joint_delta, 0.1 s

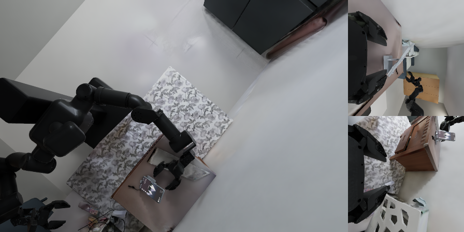R joints 49 -30 -87 -146 -50 63 53, 268 -452 434, 75 29 -59, 36 -93 1, 82. L joints 77 155 61 -43 102 -10 -84, 586 41 534, -16 -96 -21, -99 16 1, 82. Camera 463 351 1589, -3 5 -100, 81 59 0

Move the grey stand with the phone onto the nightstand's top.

L497498504504504502496499
